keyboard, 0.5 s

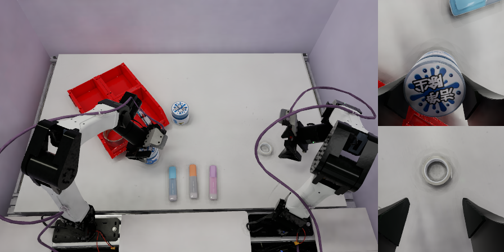R 330 889 445, -70 68 20, 28 1 96, 75. L -137 915 431, 57 81 -16, -27 0 -96, 66. Camera 953, 1 86 51, 100 -1 0

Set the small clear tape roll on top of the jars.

R> x1 L> d14 r53 w21 q7 x41
